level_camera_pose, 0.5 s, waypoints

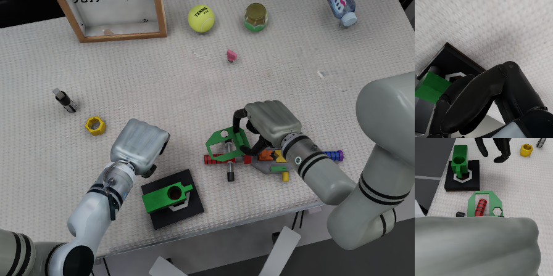R 72 694 233, -67 71 -22, -32 -1 95, 29, tips -17 96 111, -32 121 134, -29 87 77, -41 86 60, -60 81 54. L -103 703 193, 33 94 -13, 40 -1 92, 25, tips 16 95 111, 41 115 137, 36 84 80, 49 85 63, 64 81 53. Camera 770, 0 95 32, 100 0 0
R518674308433571478468499595029t500500500i500500500m500500500r500500500l500500500 L474676298533594487540499592025t500500500i500500500m500500500r500500500l500500500

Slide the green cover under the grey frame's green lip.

R535672306430570487481499598000 L487676300547587489528497596035t500500501i500502501
